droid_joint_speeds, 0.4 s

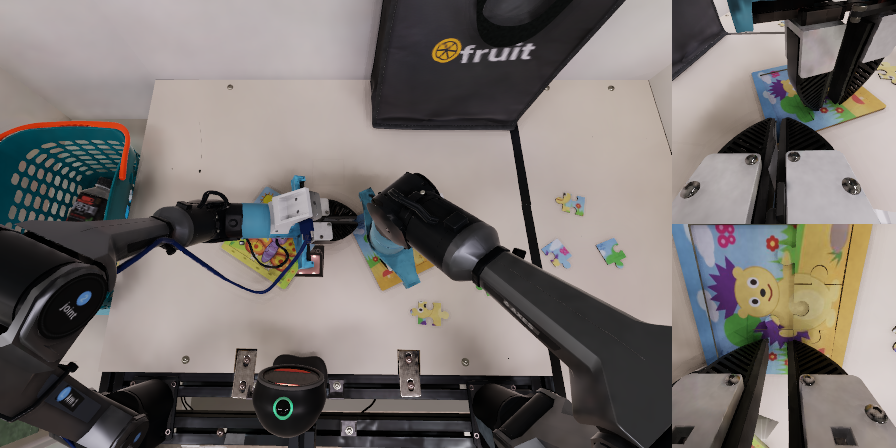R joints 35 102 -63 -3 56 103, 260 -105 18, 3 -3 -100, -90 -44 -2, 17. L joints -23 121 -51 74 -57 -25, 311 -46 20, 12 -91 -39, -99 -12 -2, 4. Camera 143 -26 585, 28 1 -96, 1 -100 -1

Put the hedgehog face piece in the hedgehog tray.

[-0.01, -0.14, 0.02, 0.01, 0.07, -0.36, 0.45, 0.00, 0.00, 0.00, 0.00, 0.00, 0.00, 0.96]
